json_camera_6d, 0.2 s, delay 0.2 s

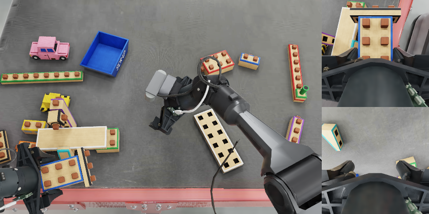R 6 6 835, -45 21 87, -42 81 -41, 85. L -264 168 738, 36 12 93, 28 93 -23, 63. Camera 840, 3 -46 -88
{"right": {"position": [0.006, 0.006, 0.835], "rotation": [0.786, 0.550, 0.282, -0.419, 0.810, -0.412], "gripper": 0.085}, "left": {"position": [-0.264, 0.168, 0.738], "rotation": [0.892, -0.342, -0.297, 0.281, 0.932, -0.230], "gripper": 0.063}}

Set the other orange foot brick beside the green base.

{"right": {"position": [-0.057, 0.032, 0.808], "rotation": [0.821, 0.399, 0.408, -0.181, 0.860, -0.476], "gripper": 0.086}, "left": {"position": [-0.264, 0.168, 0.738], "rotation": [0.892, -0.342, -0.296, 0.281, 0.932, -0.229], "gripper": 0.022}}
